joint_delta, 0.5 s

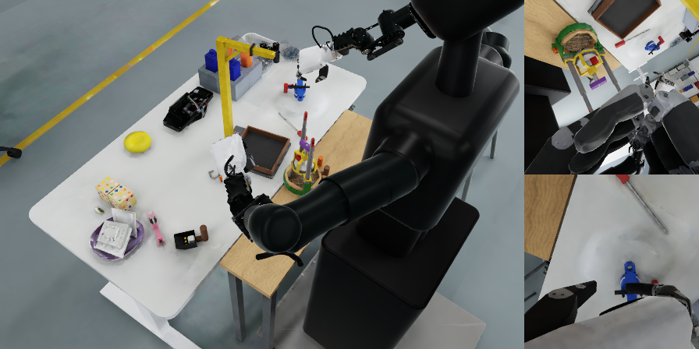R joints 84 -40 -23 83 -100 5 -14, 484 -246 169, 4 -12 -99, 86 51 -3, 29, tips -15 119 192, -16 175 200, -26 128 150, -48 134 143, -69 139 137. L joints -75 71 28 -105 70 39 -21, 371 207 278, 0 -84 -54, 85 -29 44, 17, tips 57 136 190, 60 177 200, 60 135 146, 80 139 136, 101 145 128. Camera -145 775 1143, 40 -48 -78, -77 -64 0

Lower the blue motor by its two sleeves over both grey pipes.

R443546506441428479467506t500500500i500500500 L500500500500500500500505t500500500
